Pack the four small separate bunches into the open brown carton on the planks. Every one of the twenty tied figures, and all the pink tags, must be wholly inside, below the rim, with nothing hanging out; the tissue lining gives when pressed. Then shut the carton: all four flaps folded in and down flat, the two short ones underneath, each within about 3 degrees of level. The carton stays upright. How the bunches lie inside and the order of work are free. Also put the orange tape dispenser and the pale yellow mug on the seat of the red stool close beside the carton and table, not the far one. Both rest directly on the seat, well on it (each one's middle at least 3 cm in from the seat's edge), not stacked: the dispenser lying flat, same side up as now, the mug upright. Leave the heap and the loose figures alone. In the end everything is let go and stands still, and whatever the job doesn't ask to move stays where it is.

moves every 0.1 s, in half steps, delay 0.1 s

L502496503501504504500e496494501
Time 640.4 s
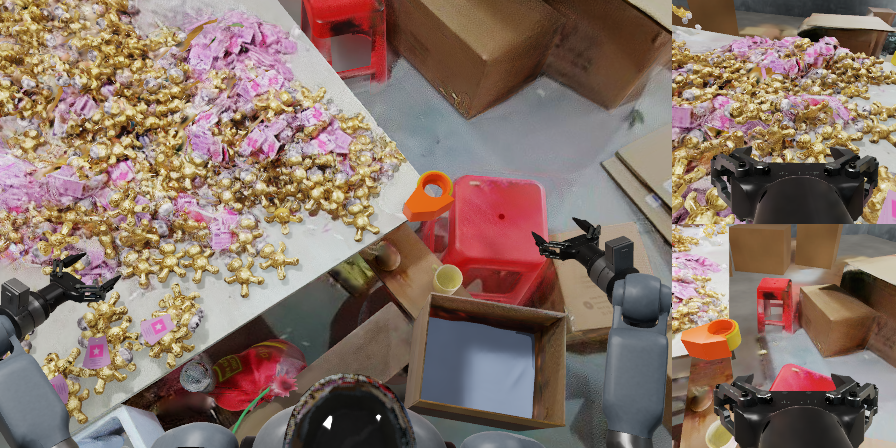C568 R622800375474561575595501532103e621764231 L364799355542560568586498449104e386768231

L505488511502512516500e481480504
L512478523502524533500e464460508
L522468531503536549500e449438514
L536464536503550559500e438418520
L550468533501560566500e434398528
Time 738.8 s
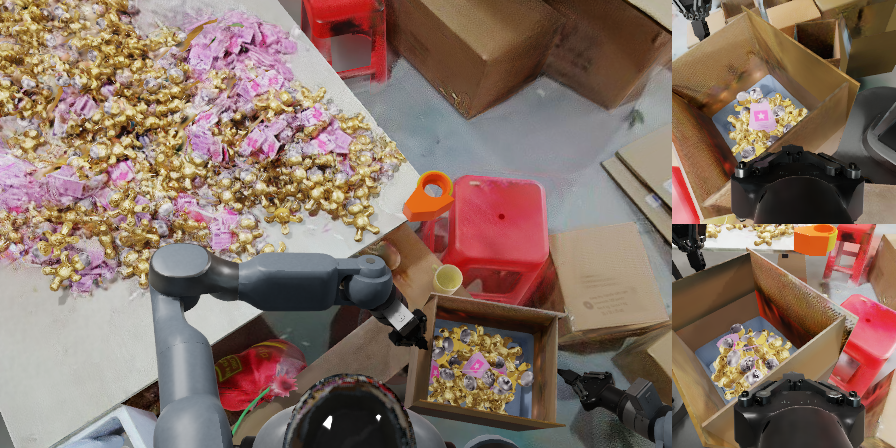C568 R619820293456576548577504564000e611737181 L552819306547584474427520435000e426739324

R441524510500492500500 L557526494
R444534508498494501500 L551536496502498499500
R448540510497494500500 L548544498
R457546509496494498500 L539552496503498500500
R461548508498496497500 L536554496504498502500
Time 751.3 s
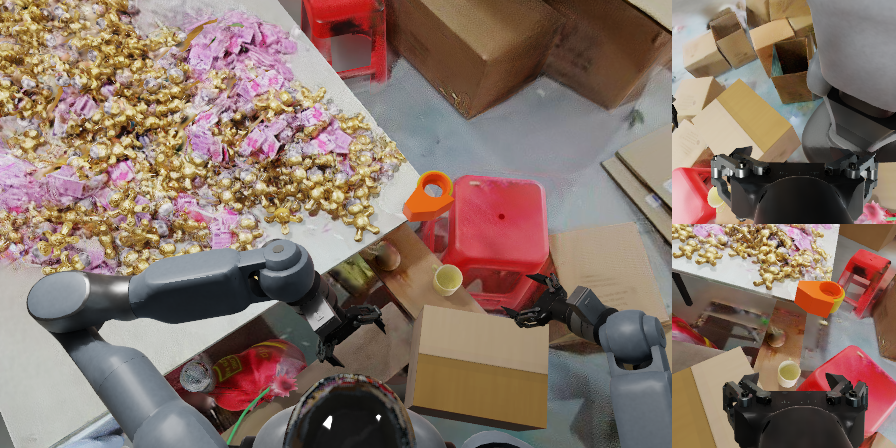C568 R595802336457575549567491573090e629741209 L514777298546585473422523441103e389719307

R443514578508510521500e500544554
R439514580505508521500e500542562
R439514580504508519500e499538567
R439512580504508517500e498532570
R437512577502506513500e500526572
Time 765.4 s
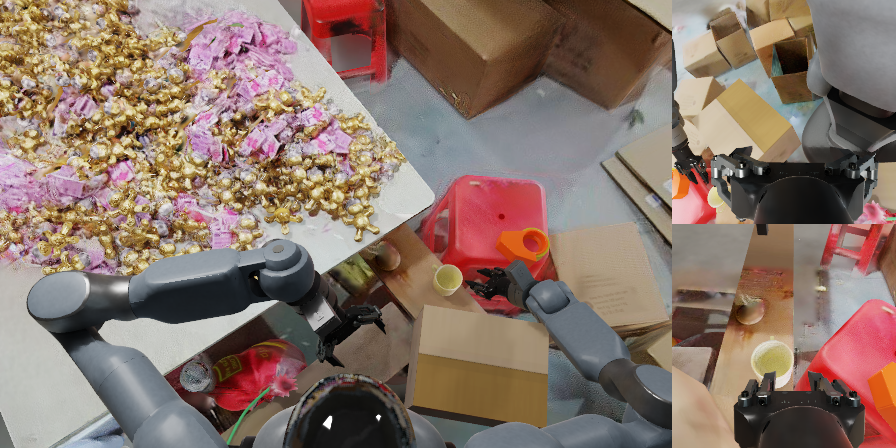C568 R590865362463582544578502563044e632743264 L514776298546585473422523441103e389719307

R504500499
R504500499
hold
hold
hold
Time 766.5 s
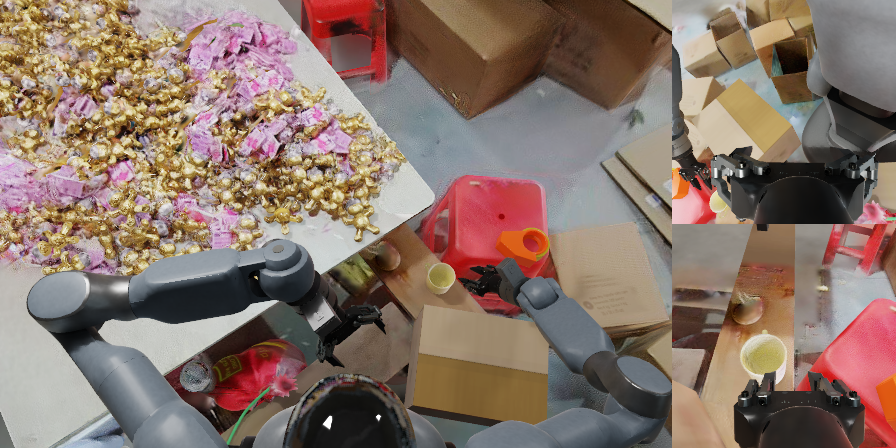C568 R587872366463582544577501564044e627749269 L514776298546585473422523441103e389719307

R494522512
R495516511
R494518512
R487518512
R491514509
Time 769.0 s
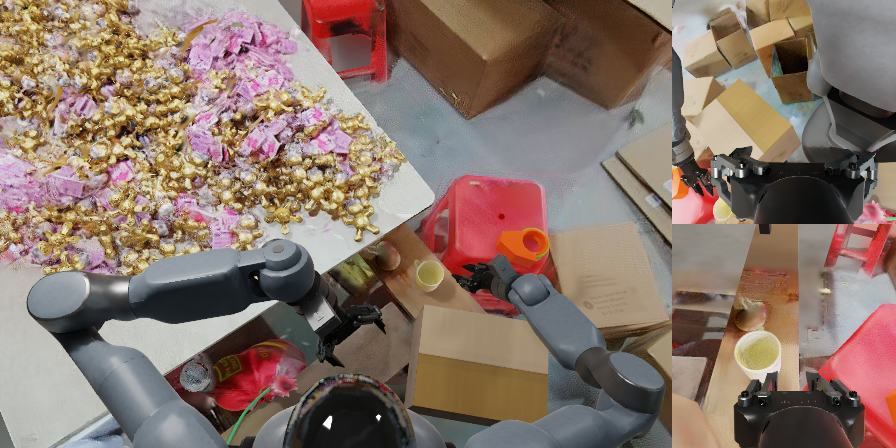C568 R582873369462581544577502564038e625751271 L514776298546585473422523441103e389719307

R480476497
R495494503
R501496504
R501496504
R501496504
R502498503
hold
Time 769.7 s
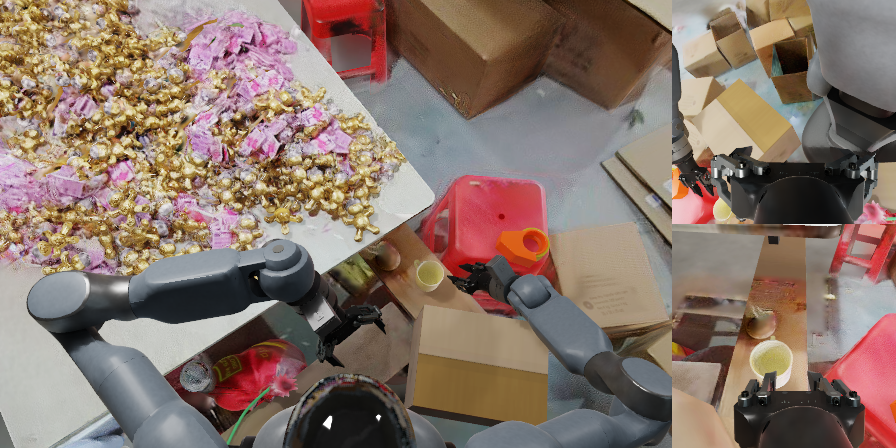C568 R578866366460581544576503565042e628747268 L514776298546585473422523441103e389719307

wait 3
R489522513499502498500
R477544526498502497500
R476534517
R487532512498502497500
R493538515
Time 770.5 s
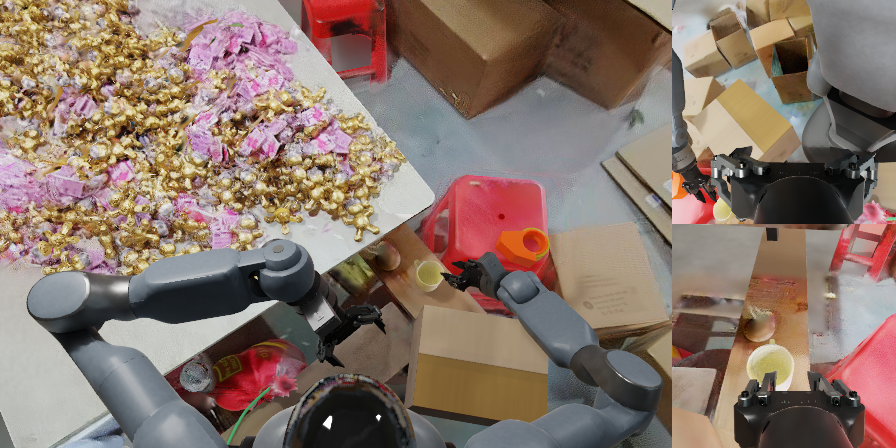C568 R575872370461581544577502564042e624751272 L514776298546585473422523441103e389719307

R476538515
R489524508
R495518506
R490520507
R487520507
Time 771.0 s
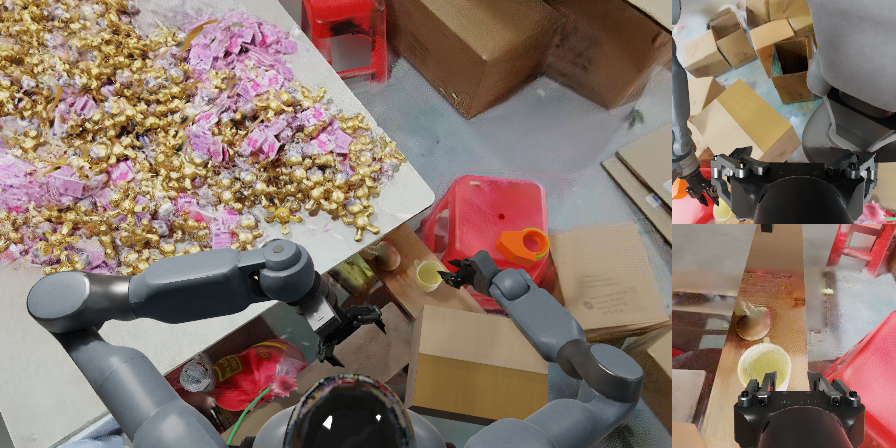C568 R573878373463582544577501563042e620756276 L514776298546585473422523441103e389719307

R492518506
R493516505500500497500
R491516504
R490516503
R491514501
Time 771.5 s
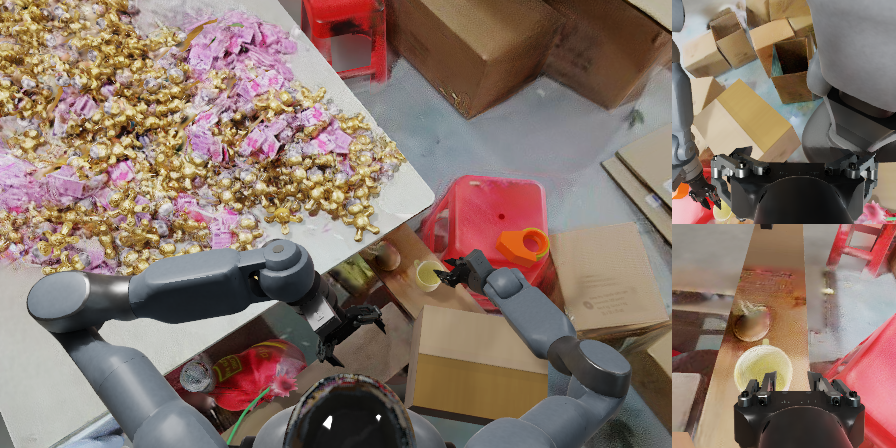C568 R571882375463582544577501563042e616758278 L514776298546585473422523441103e389719307

R494508499498500501460
R494504499498498501460
R497504500500498500469
R494502499500500500489
R495504496499500498490
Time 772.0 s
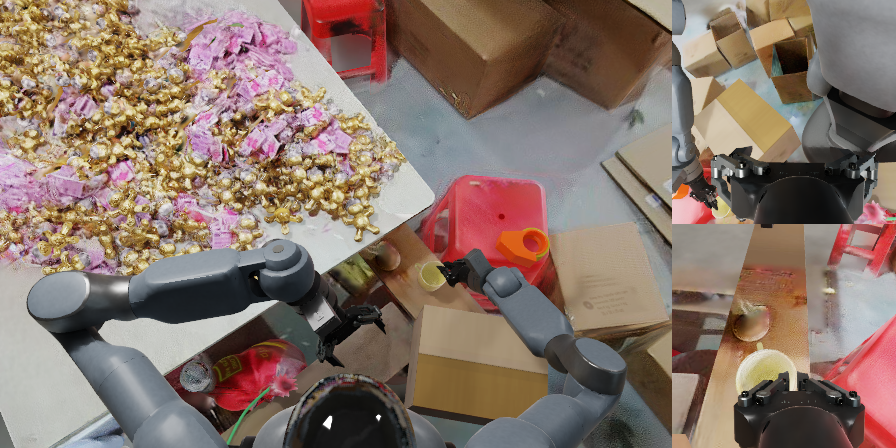C568 R571883376463582544577501564010e615759279 L514776298546585473422523441103e389719307

R494504495499500498490
R497504495500498500490
R497504495
R499504496
R500504497
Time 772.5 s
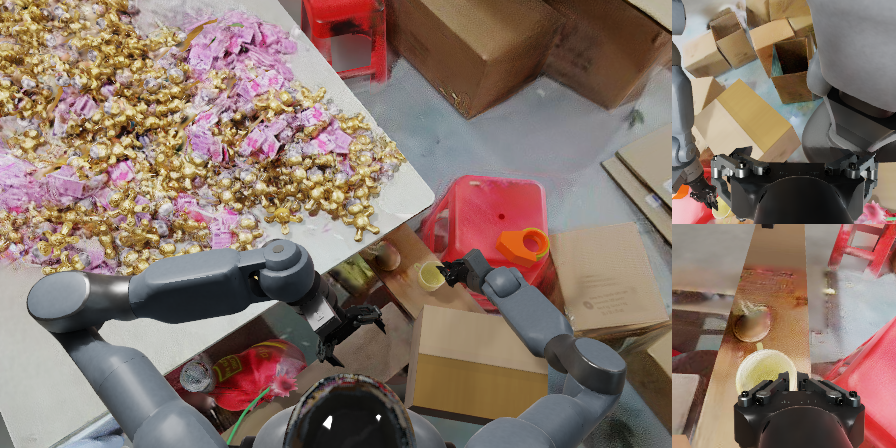C568 R570883376463582544577501564010e616759278 L514776298546585473422523441103e389719307

R500504497
R500504497
R500504497
R500502497
R500502497
R500504497
R500504497
R500502497
R500502497
R500502497
R509466489500502500490
R519430482498504501490
R541402493501510502490
R549396507504512502490
R552418522504514502490
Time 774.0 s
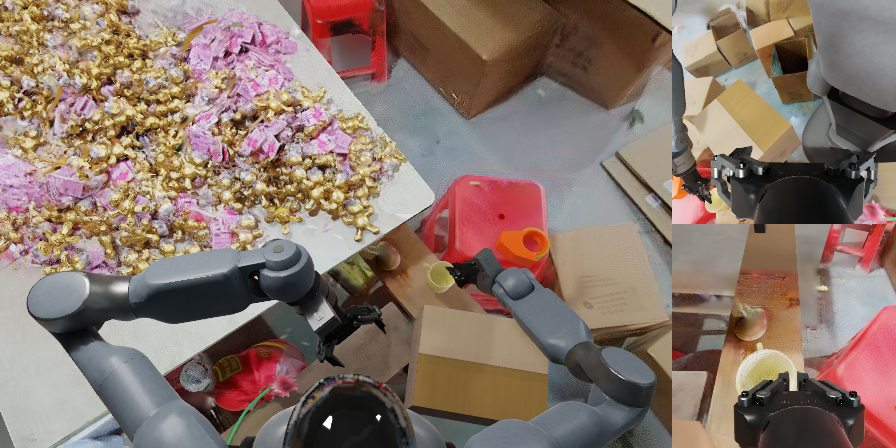C568 R577871372466583544580502559010e623752273 L514776298546585473422523441103e389719307

R553442536503518500490
R531468529503510500490
R533476536503512500490
R547482545503518500490
R554480562503522500490
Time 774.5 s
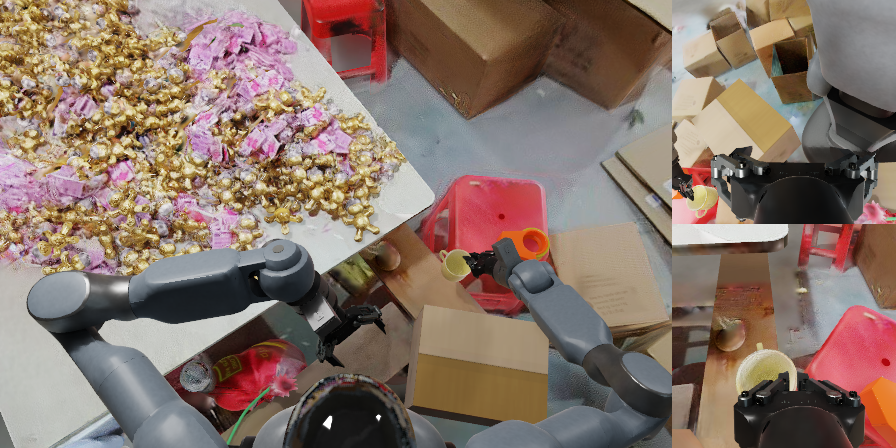C568 R587862378471583548587502549010e627747271 L514776298546585473422523441103e389719307

R554484562502522499490
R551488564502522499490
R552490566503522500490
R552492566504524499490
R555492564504524499490
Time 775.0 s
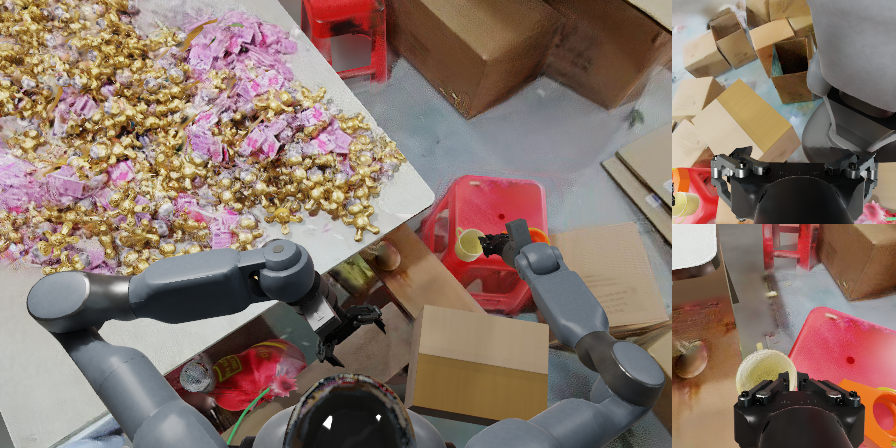C568 R599861391481583553595502531010e623750276 L514776298546585473422523441103e389719307

R550500563503526500490
R553506563503528500490
R545522556503530500490
R547534548502532499490
R532548531500528500490
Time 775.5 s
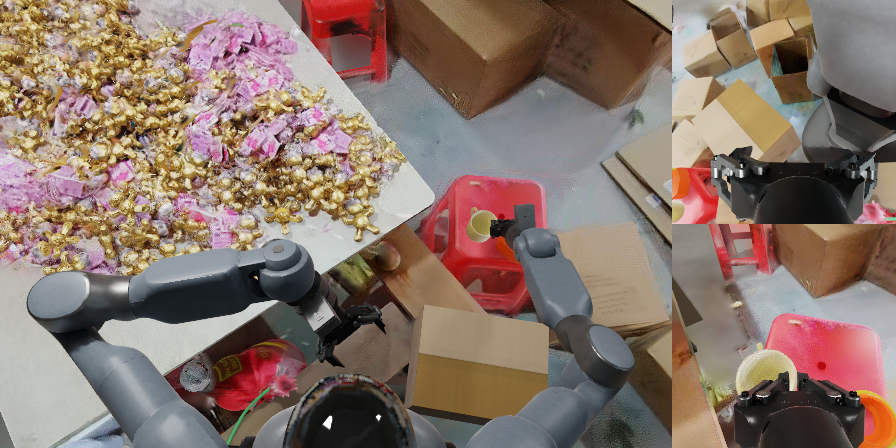C568 R609865404495583556600501508010e614756285 L514776298546585473422523441103e389719307

R524548520502524499490
R521534509502518499490
R514528502500514500490
R515526504503514500490
R505524504503512500490
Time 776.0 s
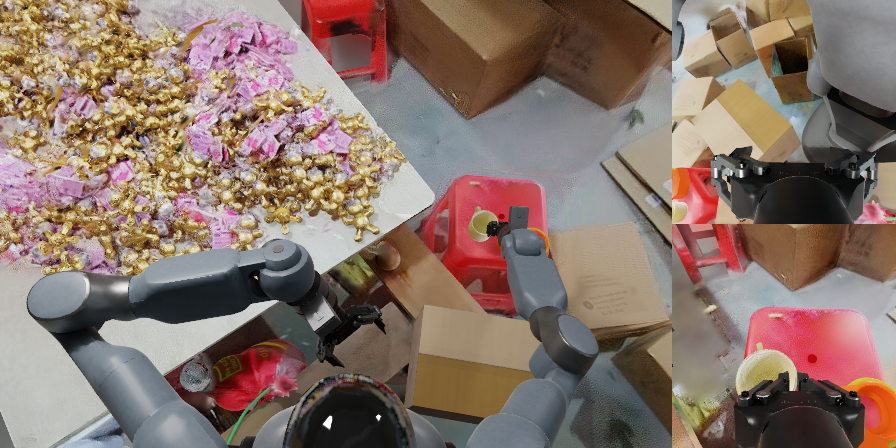C568 R612876407504583556600501491010e602762291 L514776298546585473422523441103e389719307

R508520501500510500490
R508510504502506499490
R507506507503506500490
R506506505503506500490
R503508505503506500490
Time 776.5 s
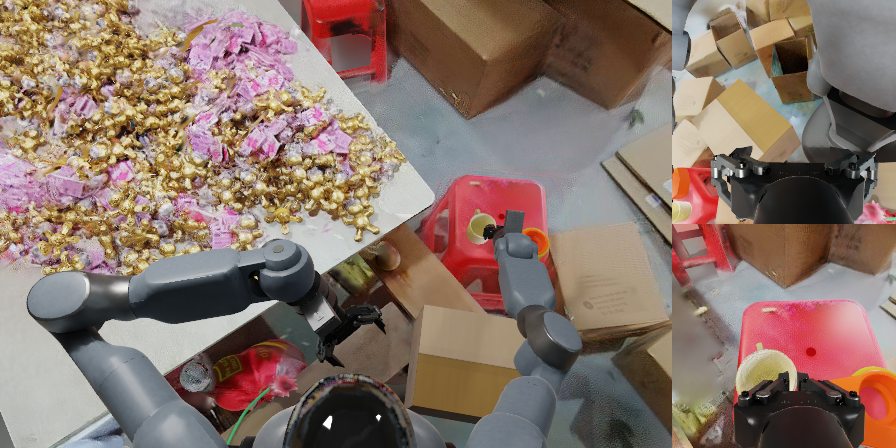C568 R613882407508583556599501485010e597765293 L514776298546585473422523441103e389719307

R503508505503506500490
R504508502502506499490
R507502503
R505498504
R504498502
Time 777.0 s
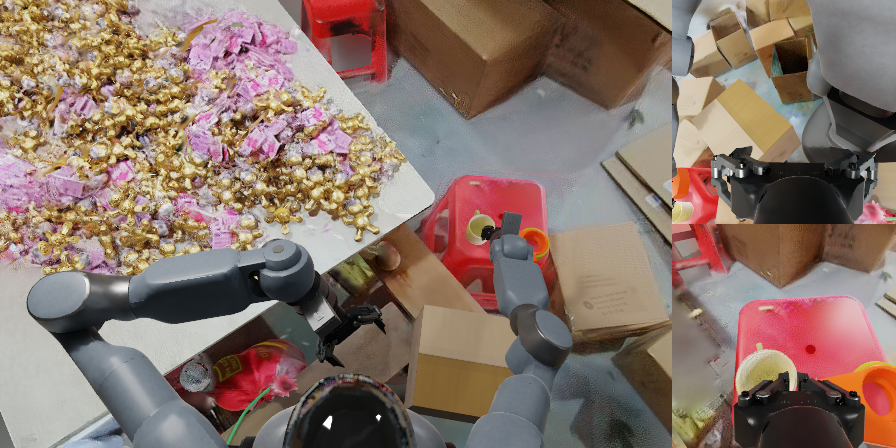C568 R613884407510582556598501481010e593766294 L514776298546585473422523441103e389719307

R504498502
R504498502
R504498502
R504498502
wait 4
R500498500500500500521
R500498500500500500521
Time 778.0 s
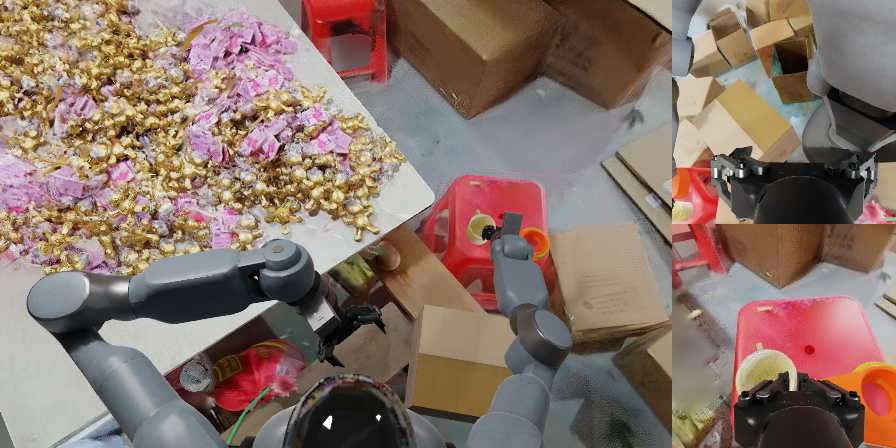C568 R613884407510582556598500481011e593766294 L514776298546585473422523441103e389719307

R500498500501500502518
R500500500500500503505
hold
hold
R495498503
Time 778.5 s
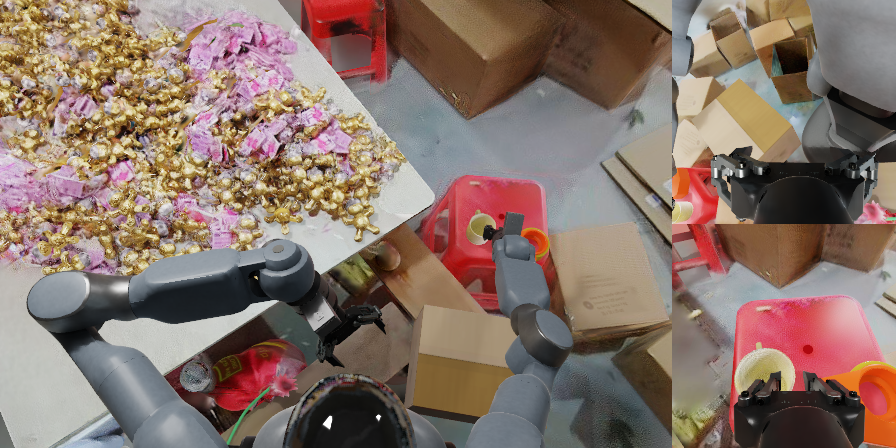C568 R614884407510582556598501481030e594766294 L514776298546585473422523441103e389719307

R494482499500494500500
R495468493500490500500
R501452484500486500540
R496444481500482503540
R495426479500480503540
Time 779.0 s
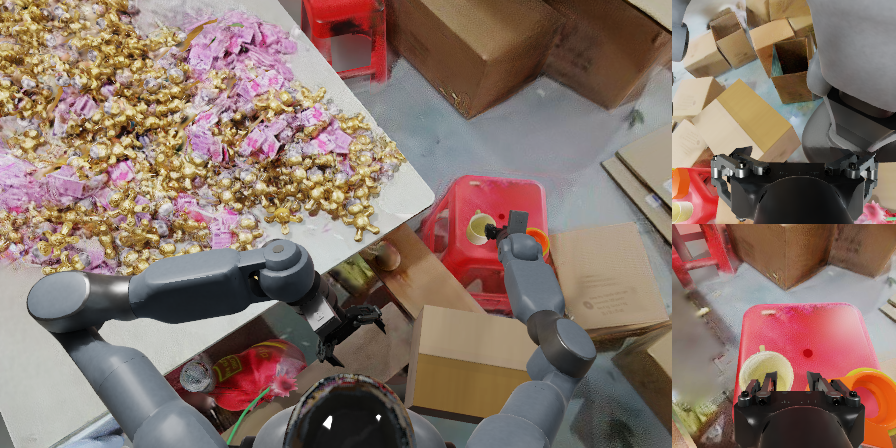C568 R614876405506582556599501488050e604763288 L514776298546585473422523441103e389719307

R496418474498480501540
R495414472498482501532
R492416471500484503519
R491450484501490502506
R495484496
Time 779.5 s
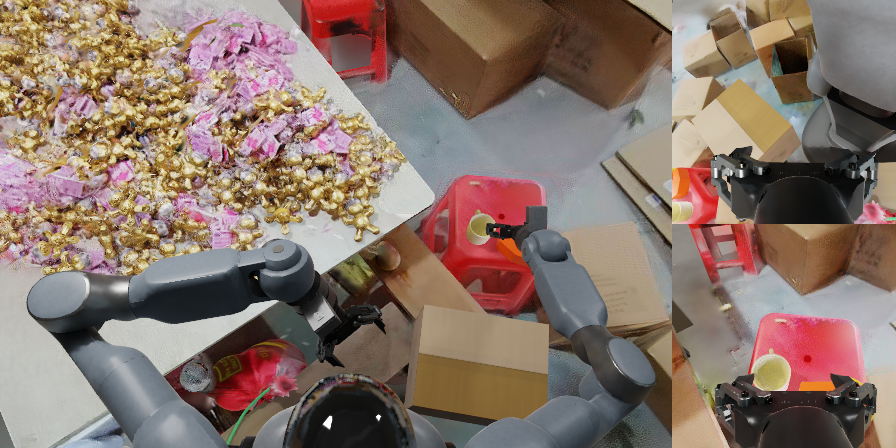C568 R615856399497583556600502502102e621752278 L514776298546585473422523441103e389719307

R493504497
R499504496
R500504497
R500504497
hold
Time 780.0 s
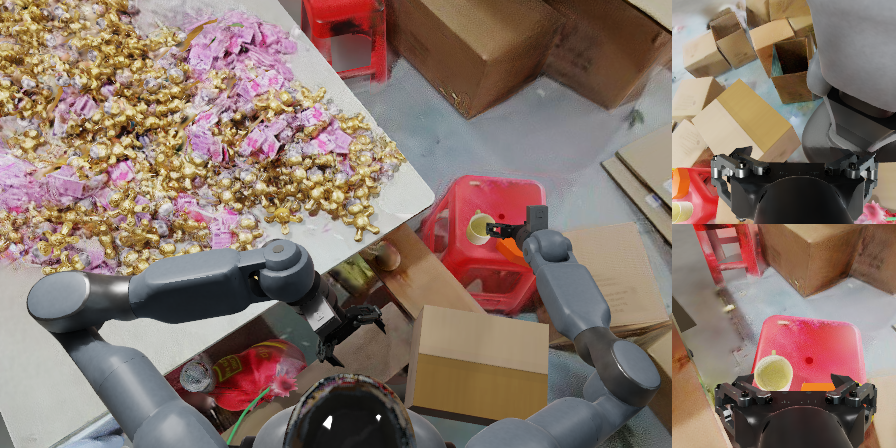C568 R614855399496583556600502503102e622751276 L514776298546585473422523441103e389719307

hold
hold
hold
hold
hold
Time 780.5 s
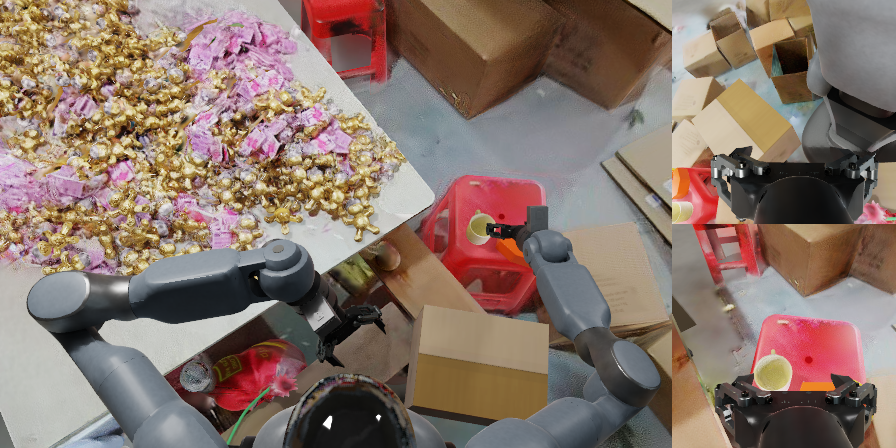C568 R614856398496583556600502503102e622751276 L514776298546585473422523441103e389719307

hold
hold
hold
hold
hold
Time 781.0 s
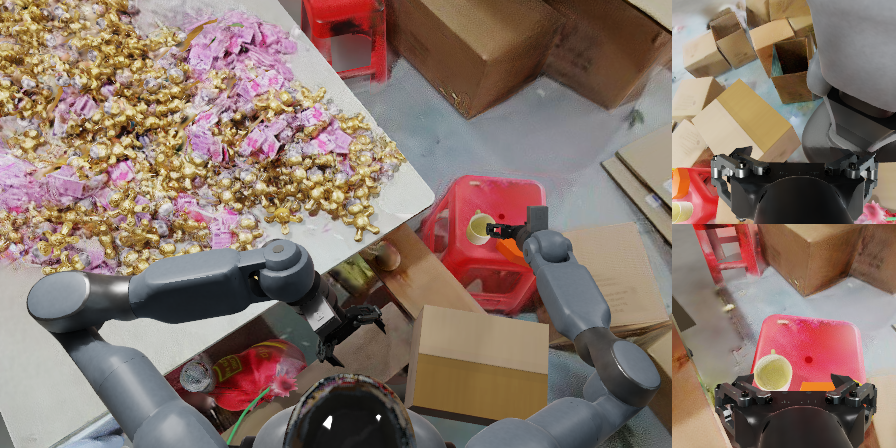C568 R614856398496583556600502503102e622751276 L514776298546585473422523441103e389719307

done
